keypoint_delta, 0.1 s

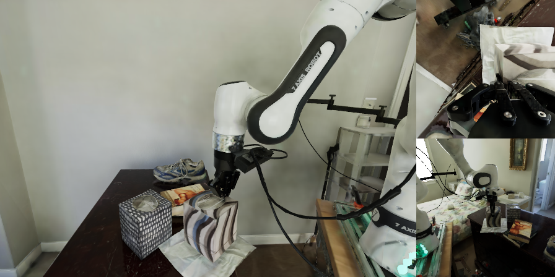R 62 337 509, 0 100 1, -66 0 -75, 10. Camera 477, 1 27 96, 100 -5 0

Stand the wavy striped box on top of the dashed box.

R504502502494500492507500507
